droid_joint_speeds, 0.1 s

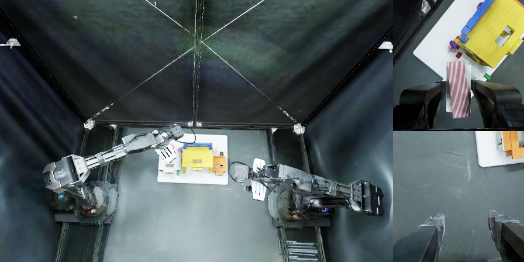R joints -14 -33 25 3 75 -5, 49 -208 273, 4 37 -93, 99 -13 0, 33. L joints 29 0 9 4 65 -12, 209 124 197, 18 -21 -96, -78 -62 -1, 36. Camera -177 10 1254, 42 -2 -91, 2 -100 3

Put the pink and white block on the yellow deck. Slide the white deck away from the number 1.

[0.02, -0.47, 0.35, -0.04, 0.15, 0.08, 0.50, -0.12, 0.46, -0.57, -0.34, 0.03, 1.04, 1.00]
